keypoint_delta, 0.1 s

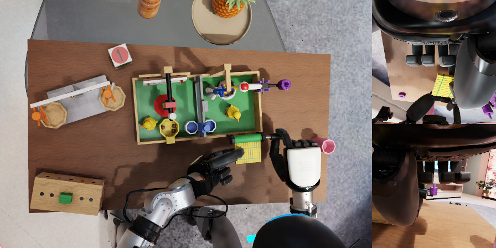R 394 803 -66, -2 71 70, 5 70 -71, 10, tips -29 -87 199, -27 -112 212, -11 -72 124, 12 -75 124, 33 -86 130. L 291 790 -104, 90 4 43, -3 100 -2, 4, tips 3 91 194, 4 112 201, 10 76 122, 32 81 120, 54 87 122. Camera 1016, 18 98 -5, 98 -18 0

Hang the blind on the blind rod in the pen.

R487498499494506492493491507t500501500i500500500m500500500r500500500 L500500500500495500500504500t500499500i500500500m500500500
